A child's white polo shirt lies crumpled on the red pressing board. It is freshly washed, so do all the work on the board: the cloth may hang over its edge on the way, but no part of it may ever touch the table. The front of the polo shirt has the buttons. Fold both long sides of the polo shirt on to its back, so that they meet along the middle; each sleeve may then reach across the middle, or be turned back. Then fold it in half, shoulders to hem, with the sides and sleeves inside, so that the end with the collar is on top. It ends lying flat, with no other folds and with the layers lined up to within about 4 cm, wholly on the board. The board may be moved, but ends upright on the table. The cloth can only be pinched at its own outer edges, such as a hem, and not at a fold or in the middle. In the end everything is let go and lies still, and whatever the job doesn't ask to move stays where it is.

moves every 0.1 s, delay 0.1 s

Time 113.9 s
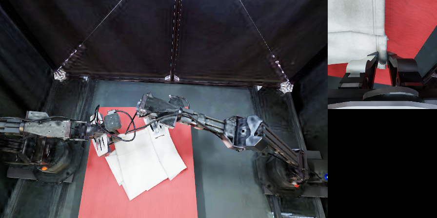C564 R491683320512599512466493594012 L456683307552583519466499594011

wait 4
R504479491503496501490 L500479495503501502490
R508459483506492502490 L501457489506502503490
R510445476508489504490 L501444485509503503490
R511444473509488504490 L501442486510503503490
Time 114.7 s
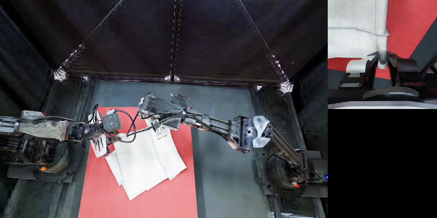C564 R493671316508598518459487590012 L457672304550583523468493594011

R511447475509486505490 L501443490509503503490
R511450479510485505490 L501446493508504503490
R510453480510484506490 L501449495507504503490
R510455480510484507490 L501451496507505503490
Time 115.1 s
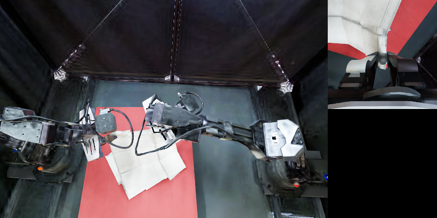C564 R497652307497596529445474579012 L458653300549582529473484595011

R509456482510483508490 L501452497507505502490
R508457484510482508490 L500454498507505502490
R508461488509482507490 L499456501507505502490
R508464491507481505490 L499459503507504502490
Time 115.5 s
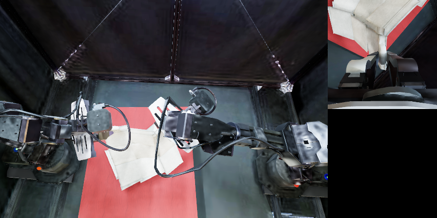C564 R500635301480591537432460562012 L459637299550581531480476595011

R507466494506480505490 L499461506506504502490
R506468495506480505490 L498462507506504502490
R505469495506480505490 L498463510506504501490
R505471494505480505490 L498465511506503501490
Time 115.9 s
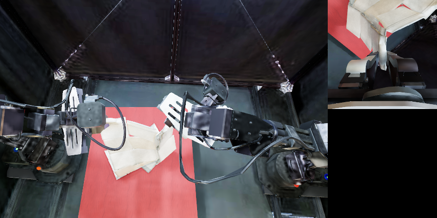C564 R504621299464586537423451540012 L459623300551579534486469594011

R502484495503487503490 L498478510504501501490
R499496498501494501490 L497489508
R496505499 L497497507
R495508500 L497499505
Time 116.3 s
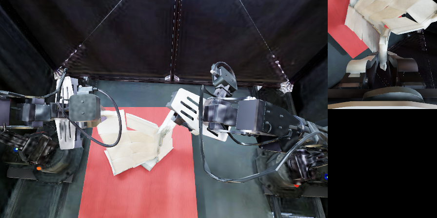C564 R505615298457583535421447530012 L459617301552578535488466593011

R495507501 L498500505
R495507501 L498500504
R495507501 L498500503
R495506500
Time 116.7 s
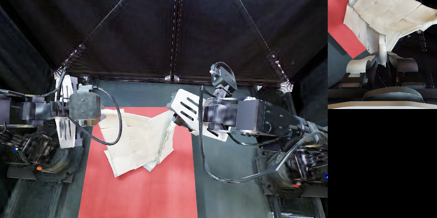C564 R505616298457584535420447530011 L459617302551578536488465593011

R496504500
R498502500
hold
hold
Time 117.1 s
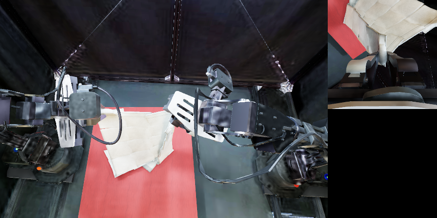C564 R504617298458584535420448530011 L459617302551578536487465593011

hold
hold
hold
hold
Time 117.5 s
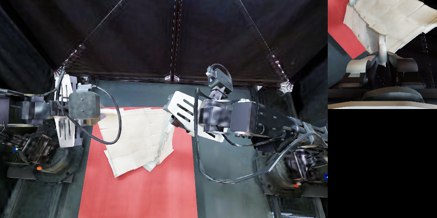C564 R504617298458584535420448530011 L459617302551578536487465593011

hold
hold
hold
hold
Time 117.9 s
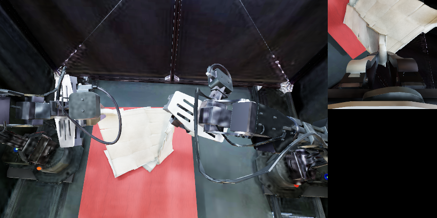C564 R504617298458584535420448530011 L459617302551578536487465593011

hold
R504485501501492501490 L500486503502502499490
R507472502502484502490 L500472506503503499490
R511462503503480503490 L500460509504503497490
R514457506503480504490 L500459510504503497490
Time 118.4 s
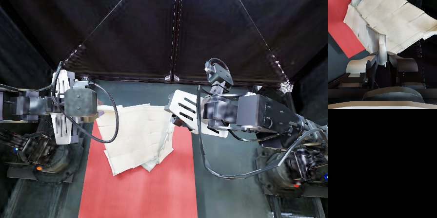C564 R505611298453583529416447515011 L458611304552577537490462592011

R515456506507481505490 L500458511504504497490
R515456507510483507490 L500459511504504497490
R515458506512484507490 L499460511504504497490
R515459507514485508490 L498462510504504497490
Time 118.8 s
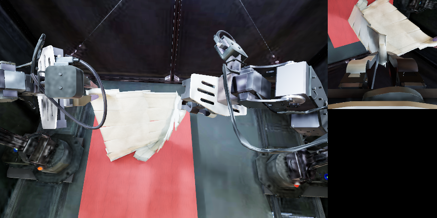C564 R509596300441576527419443486011 L458595308557573539495456590011

R514463510515486507490 L498466510504504497490
R513465511516486507490 L498468510504504497490
R511471513517487505490 L498472510503504497490
R510474513517487503490 L498477510503503497490
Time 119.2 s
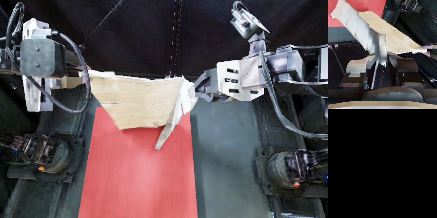C564 R513586303433568530427445460011 L457585313560569540498452587011

R507479514517488501490 L498481510502503498490
R507482514517488500490 L497483508501503498490
R505486514517487500490 L497487509
R505488514517487499490 L498490508500502498490
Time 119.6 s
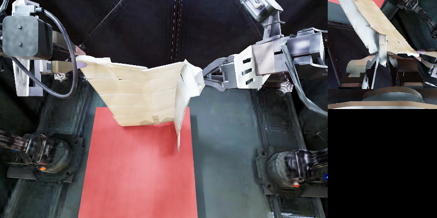C564 R515581308429563532433456440011 L456581316562568540499450587011

R504492514517488497490 L498492509
R501497514517489494490 L499494509
R501498513517489493490 L499495510
R499498514517489494490 L499495509500502498490
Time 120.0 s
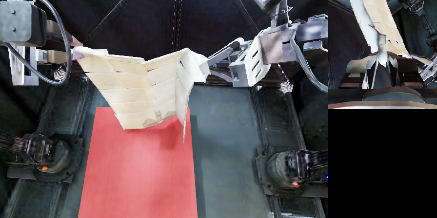C564 R516578312428560535442476422011 L455579320562568539500450587011

R499500515517489494490 L500496509
R498500515517488495490 L499495509
R498501515517489494490 L499496509
R500501514517489493490 L499496509499502498490
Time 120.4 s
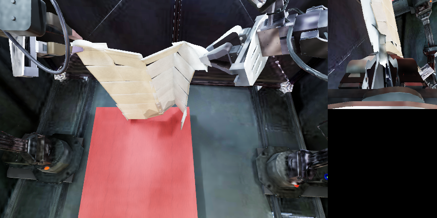C564 R516577318428558538453500412011 L454579324563568539500450587011

R500500513516489492490 L499497510
R498503514516490491490 L500498509
R498502515517491491490 L500498509
R498502515517491492490 L501499510
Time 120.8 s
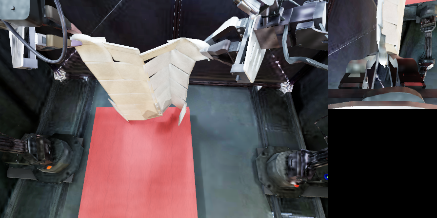C564 R516577323429558541469528409011 L453579328563568538501450587011

R497502516517491493490 L500498511
R497502518517491493490 L500499512
R496504520516491492490 L499500513500502499490
R496505520513492493490 L499500512
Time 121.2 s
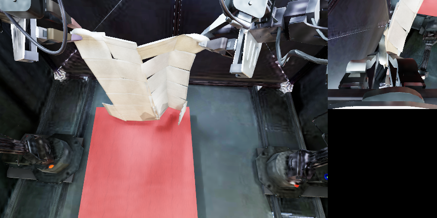C564 R516577329430555545484550415011 L451579333564567538501450587011

R495505517509493494490 L499500511
R495504513507495496490 L500501509
R495503511505496498490 L501503507
R495503509504496498490 L502502506
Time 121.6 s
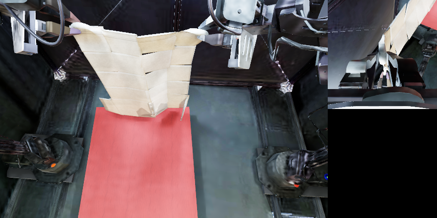C564 R516578334430555547493560420011 L450579336564567538501450587011

R495504510504497498490 L502502505
R496504509503497498490 L502502506
R496503508503497499490 L502502505
R496504508502498499490 L502502505
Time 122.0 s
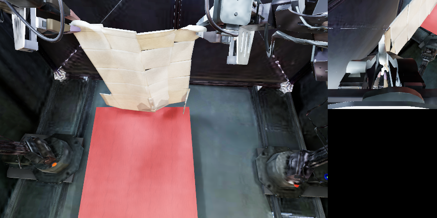C564 R515578337430554547498564423011 L450579338564567538501450587011

R497503504 L503502502
R497504502 L503501500
R497504500 L504501499
R497504500 L503501499
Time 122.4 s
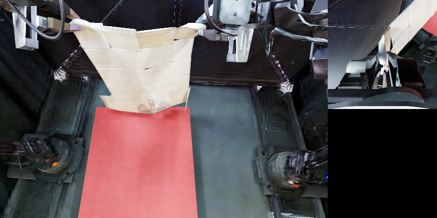C564 R515578338430554548499565424011 L449579339564567538501450587011

R497504500 L503501499
R497504500 L503501500
R497504501 L502500500
R498502501
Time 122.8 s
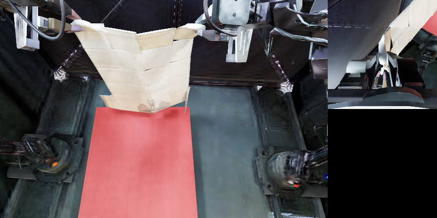C564 R514579337430554547499565424011 L450580339565567537502451587011

R499502500
hold
hold
hold
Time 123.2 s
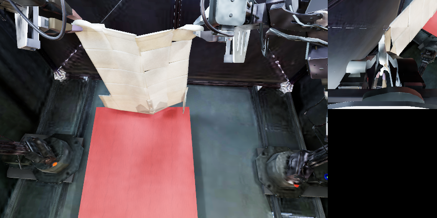C564 R514580338430554547499564423011 L450580339565567536502451587011

hold
R501498500
hold
hold
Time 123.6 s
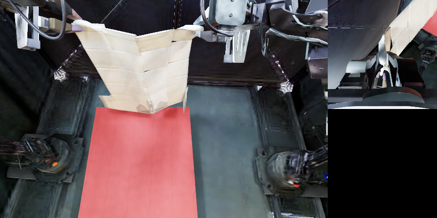C564 R514580338430555547499564423011 L450580339565567536502451587011

R501498500
R501498500
R501498500
R501498500
R501498500
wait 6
R501503489499501498490 L499504490500500501490
R502506479498503497490 L499507480
R501509471496503495490 L500510473
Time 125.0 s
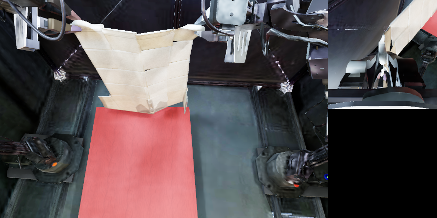C564 R515580336432555548497563423011 L450580336564567537502450587011

R499513469496502494490 L500512473500500501490
R499516474496503494490 L499515477
R500516477496503494490 L499515479
R500518480495502494490 L500516484500499502490
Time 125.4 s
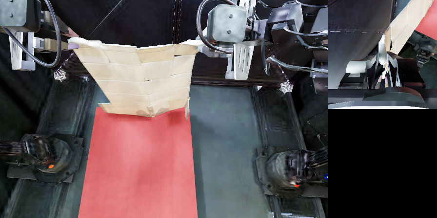C564 R515583326437562547497559419011 L449584326564568537502450587011

R499519483495502494490 L501517487
R498522486495501495490 L501519490
R498523488494501496490 L501520492500498502490
R498522489495500497490 L501520492
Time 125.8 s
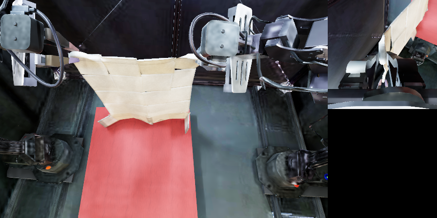C564 R515588322440566545497554416011 L449589323562568538502450587011

R498522489496500497490 L502521492
R498522487497500498490 L502520492500499502490
R498523486499500497490 L501520492
R497522486 L501520491500499503490
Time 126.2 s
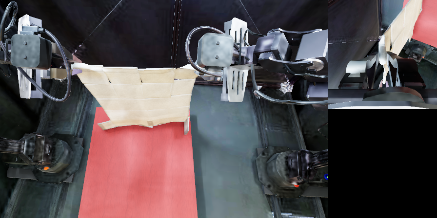C564 R515594319441569542497550414011 L449595319561569538502451587011

R497522487500499497490 L501520491
R498521485 L502518489
R499520484501500497490 L502517487501499502490
R499517480 L502516484
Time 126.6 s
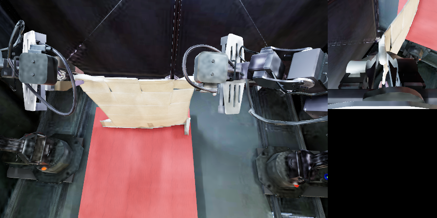C564 R515600315442570542497550413011 L449600315560570538502451587011

R498517477501500497490 L501516482
R498517476 L501515481501499502490
R498516476 L501515480501499503490
R498518477501500497490 L501516481501499503490
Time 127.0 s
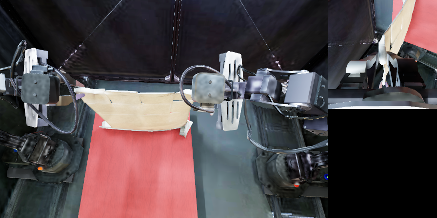C564 R515604307443570543497550413011 L449605307559571538502451587011

R499519478501500497490 L501517482502499503490
R499520479501499497490 L501518483502499502490
R500520481501500497490 L500519483
R499522481502500497490 L500518485
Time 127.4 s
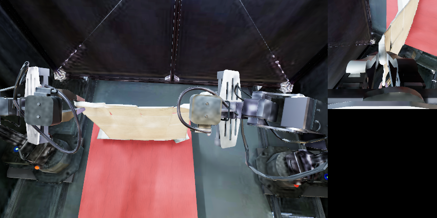C564 R515609301445571543497549413011 L448610301558572539502451587011

R499523480502500497490 L501519485502499502490
R499523480502500497490 L501519485
R499523481501500497490 L500521485502498502490
R500525479502500497490 L501522483
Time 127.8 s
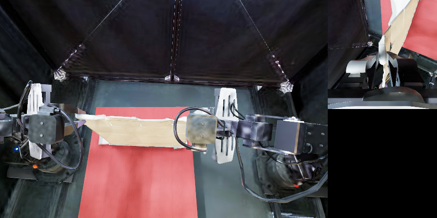C564 R514616294447572544496549413011 L448617295557572539502451587011

R500525478502500497490 L501523481
R500525477502499497490 L502523481
R500524480502499497490 L501522483
R500520483502500497490 L501518487
